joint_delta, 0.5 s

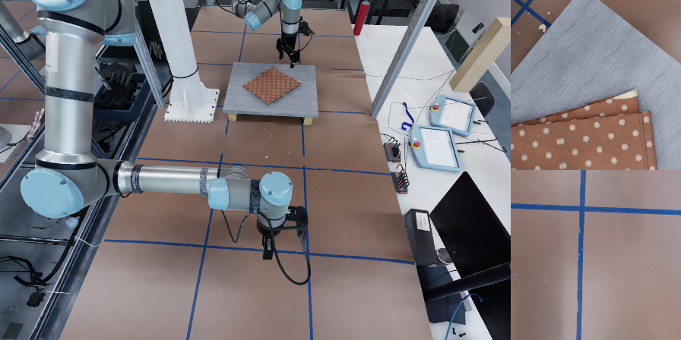R joints 88 -97 98 -90 130 0, 430 -835 190, -5 -7 -100, 3 -100 7, 87. L joints -41 -139 -97 -71 -116 -98, 495 95 217, 1 3 -100, 62 -78 -1, 87. Camera 418 -1121 1002, -4 57 -82, 100 7 0

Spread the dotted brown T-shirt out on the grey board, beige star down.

L559434503527523378500
